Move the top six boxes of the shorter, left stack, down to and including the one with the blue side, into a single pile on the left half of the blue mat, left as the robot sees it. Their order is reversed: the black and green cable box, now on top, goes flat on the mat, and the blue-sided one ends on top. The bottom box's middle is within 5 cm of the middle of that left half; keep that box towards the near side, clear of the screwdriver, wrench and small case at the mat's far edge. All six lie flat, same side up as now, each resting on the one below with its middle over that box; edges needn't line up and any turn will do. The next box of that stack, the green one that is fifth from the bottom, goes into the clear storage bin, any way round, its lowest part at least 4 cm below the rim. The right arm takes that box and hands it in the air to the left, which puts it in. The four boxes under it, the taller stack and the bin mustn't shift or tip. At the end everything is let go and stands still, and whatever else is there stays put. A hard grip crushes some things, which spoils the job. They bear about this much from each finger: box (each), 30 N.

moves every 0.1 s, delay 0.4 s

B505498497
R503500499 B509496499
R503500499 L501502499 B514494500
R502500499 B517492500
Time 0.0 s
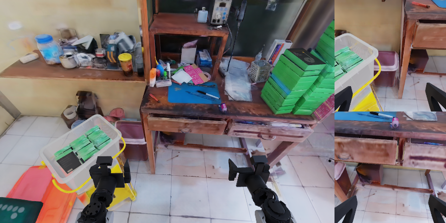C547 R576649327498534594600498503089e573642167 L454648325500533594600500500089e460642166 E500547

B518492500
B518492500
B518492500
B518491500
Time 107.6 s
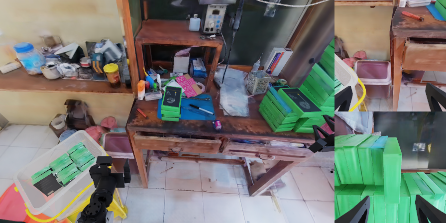C547 R641616347489501599500400501057e623634188 L451651326500533594600500500089e456644166 E500547

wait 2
R498501505
R497500510
R495498518
R496498522
R496497524
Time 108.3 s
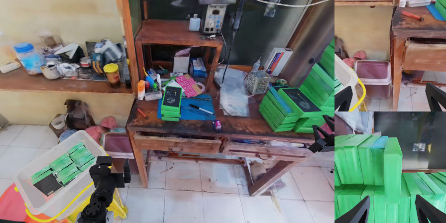C547 R641616347489501599500400501057e623634188 L451651326500533594600500500089e456644166 E500547

R497496524
R498496520
R499496516
R501497508501501500495
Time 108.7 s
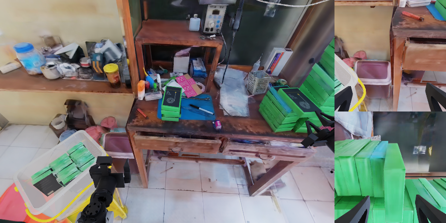C547 R638616354488501599501400501057e623636194 L451651326500533594600500500089e456644166 E500547

R502499503500501500495
R502501500500501500491
R502501500500501500491
R502501500499500500491
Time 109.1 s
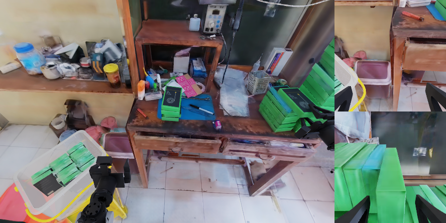C547 R636615361488500599501400500056e624636201 L451651326500533594600500500089e456644166 E500547

R501501500499500500491
R501500500500500500491
R501500500500500500491
R500500500500500500491
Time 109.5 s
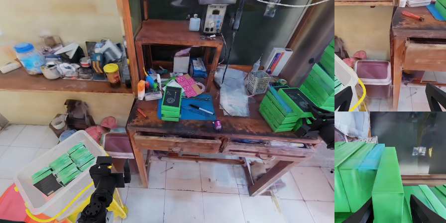C547 R636615361488500599500400500042e624636202 L451651326500533594600500500089e456644166 E500547

R500500500500500500491
R500499500500500500491
R500499500500500500495
R500499500500500500495
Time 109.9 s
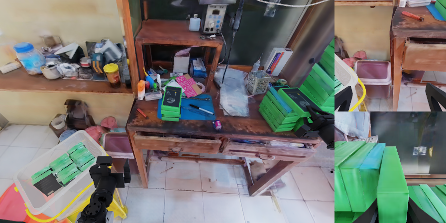C547 R637615361488500599500400500027e624636202 L451651326500533594600500500089e456644166 E500547

R500494498500500500495
R500488496500500500505
R490490496
R480490496
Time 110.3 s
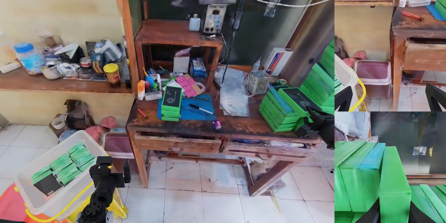C547 R637615361488500599500400500025e624636202 L451651326500533594600500500089e456644166 E500547

R469494496
R462499495
R461502495
R464500497e491505496
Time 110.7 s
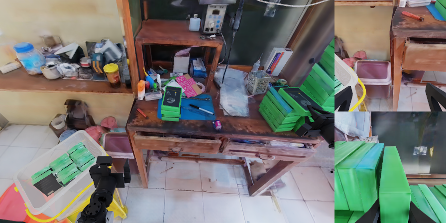C547 R635613361489501599500400501025e624636201 L451651326500533594600500500089e456644166 E500547

R464497499e492504499
R463496500500501500500
R475496500
R474498503
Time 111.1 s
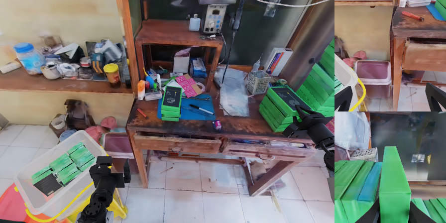C547 R621612359489501599501400501025e620638200 L451651326500533594600500500089e456644166 E500547

R471497507500502500500
R466493509500503500500
R472493506
R476494507501502501500
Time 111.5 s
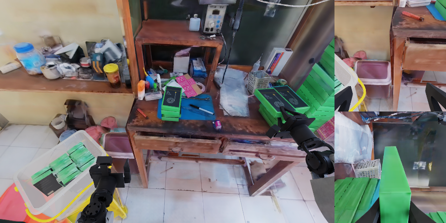C547 R608614359489503599500400503025e617640200 L451651326500533594600500500089e456644166 E500547

R474496510500503500500
R465494513500503500500
R472493509
R477492509500502501500e490504516
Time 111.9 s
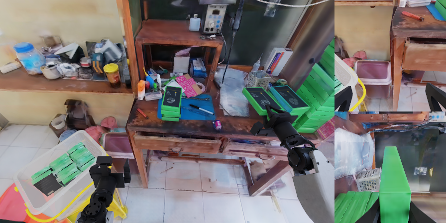C547 R596614362492504600500400504025e612643204 L451651326500533594600500500089e456644166 E500547

R475494511500503501500
R466494513500503500500
R474495509
R476495509500502501500
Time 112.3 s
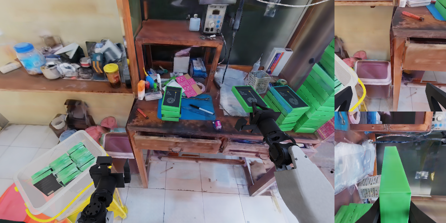C547 R585614366495506600500400506025e606646210 L451651326500533594600500500089e456644166 E500547

R474495511500503500500
R466494514500503501500
R473496510
R477496510500502501500
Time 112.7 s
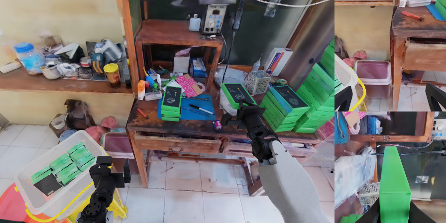C547 R573613369498507600500400507025e600648216 L451651326500533594600500500089e456644166 E500547

R474497511499503500500
R466496514499503500500
R472494509
R476495509500502501500
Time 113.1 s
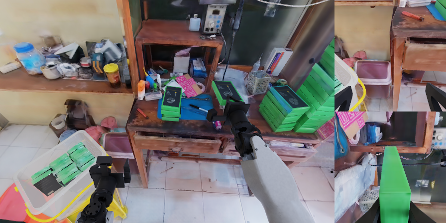C547 R562612373500508600501400508025e593649223 L451651326500533594600500500089e456644166 E500547

R474495511499503501500
R466494514499503501500
R470495510e483498518
R475495510500502501500e484498517
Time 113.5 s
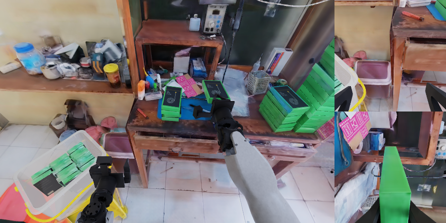C547 R551613376504511599500401511025e586650229 L451651326500533594600500500089e456644166 E500547

R474497512500503500500
R467496514500503500500
R470495508
R471498507499501501500
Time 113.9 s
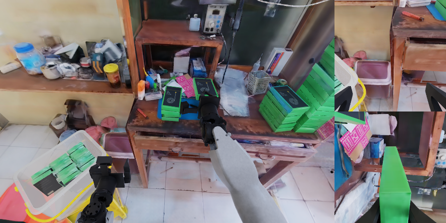C547 R539613380506513599501401513025e578649236 L451651326500533594600500500089e456644166 E500547

R471501508
R465502511500502500500e465496510
R471500506e471497505
R474502503
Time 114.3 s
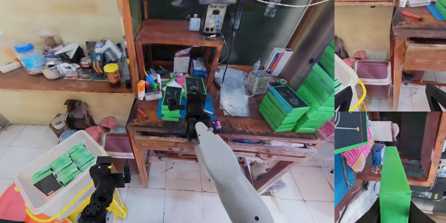C547 R528613384509515598501401515025e570648242 L451651326500533594600500500089e456644166 E500547

R480505503
R482503504
R483503503
R485501502
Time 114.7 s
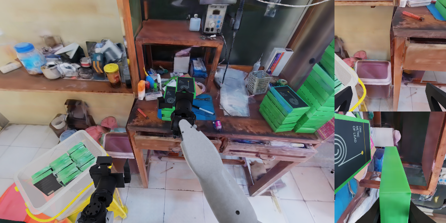C547 R518615386511516598501401516025e560647244 L451651326500533594600500500089e456644166 E500547

R488500501
R493498501
R494498501
R493498501
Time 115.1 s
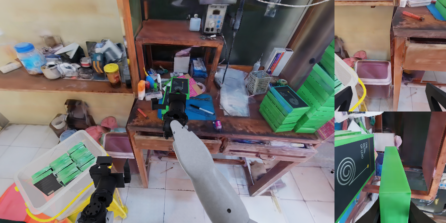C547 R512618388512515598501401515025e556647245 L451651326500533594600500500089e456644166 E500547

R491499501
R490499501
R492499501
R495497501
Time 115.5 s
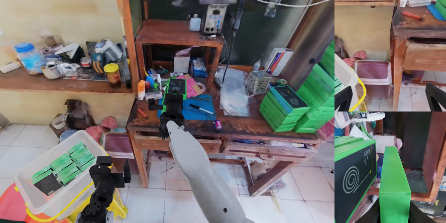C547 R510618388512515598502401515025e554647245 L451651326500533594600500500089e456644166 E500547

R497496501
R498496501
R498496500
R498497500
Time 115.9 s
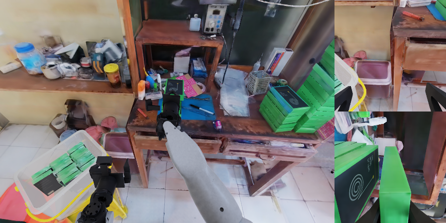C547 R507619388512515598502401515025e553646245 L451651326500533594600500500089e456644166 E500547

R499497500
R498497500
R499498500
hold
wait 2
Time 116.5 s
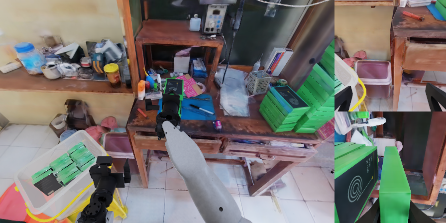C547 R507619388512515598502401515025e552646246 L451651326500533594600500500089e456644166 E500547

R500503500
R499507499
R498511498500501501500
R498514498
R497515498500500501500
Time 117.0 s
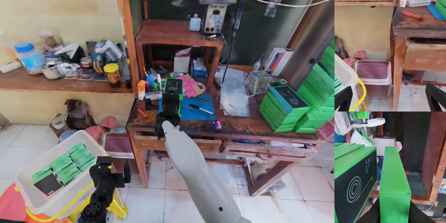C547 R506618388512514598502401514025e552646246 L451651326500533594600500500089e456644166 E500547

R498515498
R500507500493500501518
R500498502487500502518
R500492503487500502526
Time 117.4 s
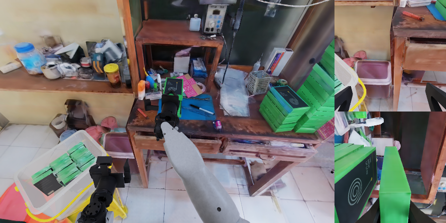C547 R506620388513512598502401512025e551646245 L451651326500533594600500500089e456644166 E500547

R499490503489500502516
R500497498491500501508
R500503494491500502500
R499503490494500501500
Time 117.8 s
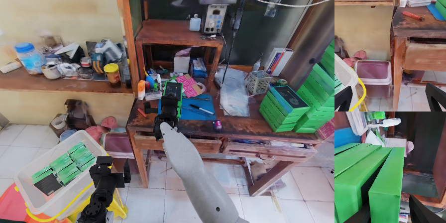C547 R505625388513525596503403525045e551646246 L451651326500533594600500500089e456644166 E500547

R498501487e507503496
R499501485e508504492
R500503484
R501505485
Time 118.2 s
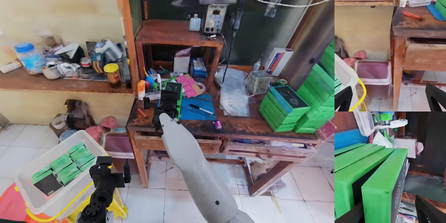C547 R505623387513537592505407537056e550644250 L451651326500533594600500500089e456644166 E500547

R501504485
R509496486
R520489488
R530486492499500500500
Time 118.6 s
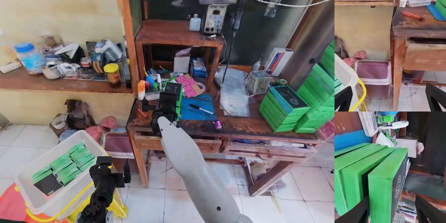C547 R504622382512538592505407537056e551645248 L451651326500533594600500500089e456644166 E500547

R538487496497500499500
R534490497496500499500
R532493502495500499500
R533497506493499499500
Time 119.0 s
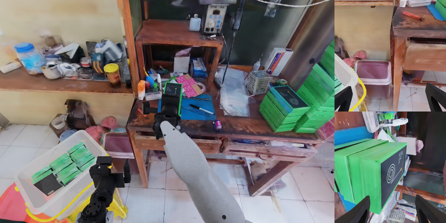C547 R507619377512538592505408538057e554646245 L451651326500533594600500500089e456644166 E500547

R535497508492499499500
R539495509493500498500
R537496509492500498500
R537496509492499498500
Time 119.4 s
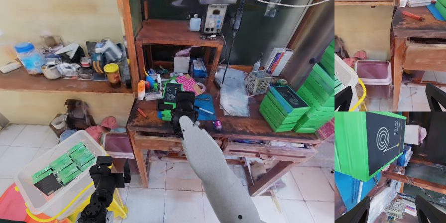C547 R520616376512544589504410544057e561647247 L451651326500533594600500500089e456644166 E500547

R538495509492499499500
R539496509492500499500
R537497509492500498500
R536497509492500498500
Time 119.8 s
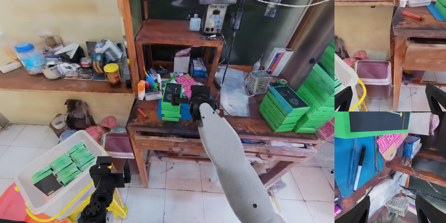C547 R535615380513553584502416554057e568644252 L451651326500533594600500500089e456644166 E500547

R538498509491500498500
R539497509491500498500
R538496509492500499500
R538496509492500499500
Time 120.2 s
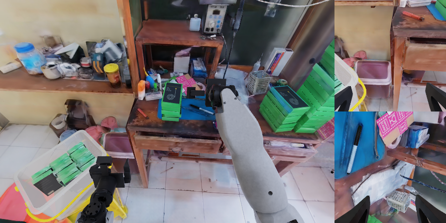C547 R549612383513562578501422562057e576641258 L451651326500533594600500500089e456644166 E500547

R538497509492499498500
R524498506495500499500
R525498505495500499500
R530499506492499499500
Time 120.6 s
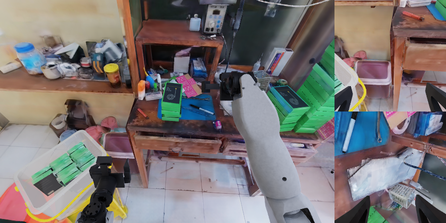C547 R564611386515570570499429571057e582637264 L451651326500533594600500500089e456644166 E500547

R536499508490500499500
R543494509492501498500
R541493509493500498500e528479514
R538496508492500499500e529478513
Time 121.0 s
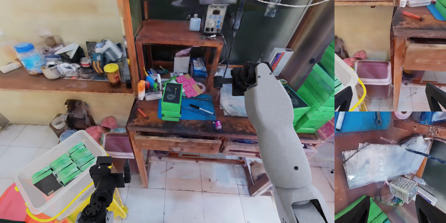C547 R574610389515575564498435576057e588632269 L451651326500533594600500500089e456644166 E500547

R543496508492501498500
R541495509493500498500
R538497508493500499500
R538498508494500500500e525479508
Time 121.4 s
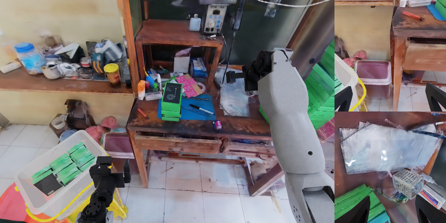C547 R589609393516582555497444583057e595626275 L451651326500533594600500500089e456644166 E500547

R540498509496500500500e528479505
R544496508497501498500
R527498504
R518500504
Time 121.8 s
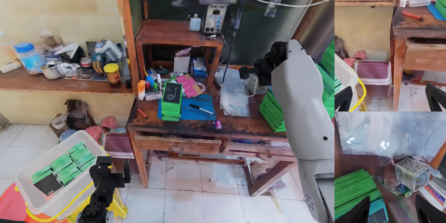C547 R603609396517586547495453588057e602619279 L451651326500533594600500500089e456644166 E500547

R517502505e515490499
R518501504e518488499
R523499502
R520497502
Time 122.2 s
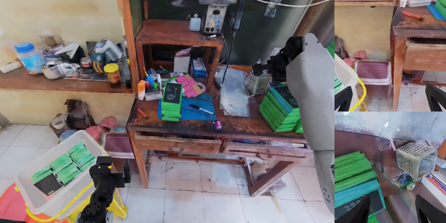C547 R617608399520588544496456590057e610612281 L451651326500533594600500500089e456644166 E500547

R512499502
R506500500
R506502500e512493497
R507501501e514491497
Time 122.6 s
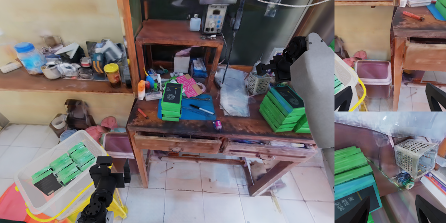C547 R622608401520588544495456590057e614610281 L451651326500533594600500500089e456644166 E500547

R514499500
R513498500
R507500500
R503501499
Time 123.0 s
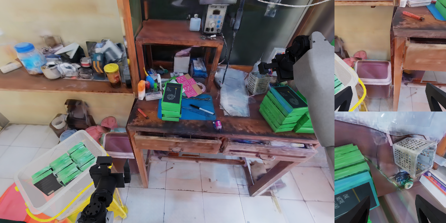C547 R623608402518588544494456590057e616608281 L451651326500533594600500500089e456644166 E500547

R502501499e507496498
R502501499e507496498
R505499498
R503500498
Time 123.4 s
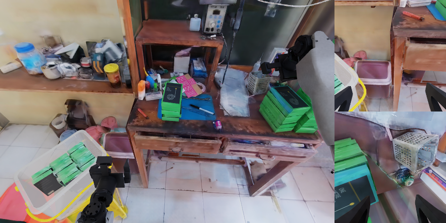C547 R626608403519588544495456590057e618606281 L451651326500533594600500500089e456644166 E500547

hold
hold
hold
hold
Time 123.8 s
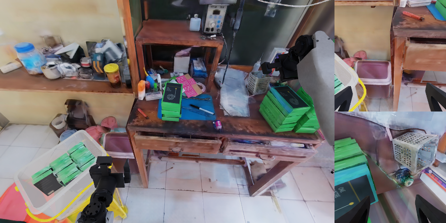C547 R627608403519588544494456590057e620605281 L451651326500533594600500500089e456644166 E500547

hold
hold
hold
R503502506
R506503512
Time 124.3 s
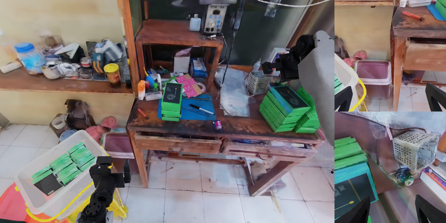C547 R627608403519588544495456590057e620605281 L451651326500533594600500500089e456644166 E500547

R510507522
R510509529
R505516521500501500500
R501519510e498498502
R499522500e504505494
R500524495
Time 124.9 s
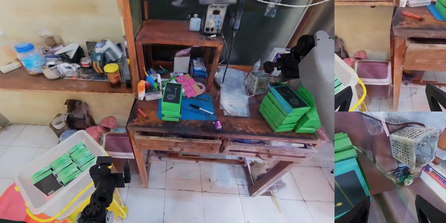C547 R631610408519588544496456590057e619603283 L451651326500533594600500500089e456644166 E500547

R505516486
R505506480
R504499477
R505500476
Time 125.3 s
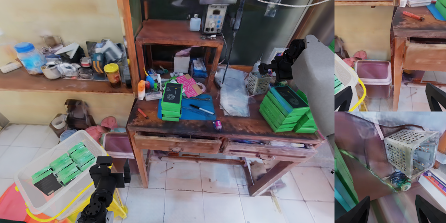C547 R631617413519587544495456589057e618602285 L451651326500533594600500500089e456644166 E500547

R504502476
R503503476
R503499480e517501483
R502496485e516497487
